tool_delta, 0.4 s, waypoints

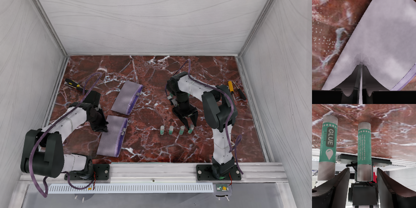R 181 869 387, 23 90 -38, 87 0 50, 36. L -246 904 379, 11 97 22, 91 -19 36, 0. Camera 941, 1 86 50, 100 -1 0

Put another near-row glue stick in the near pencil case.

R505501504500502500472 L489491511502497499500
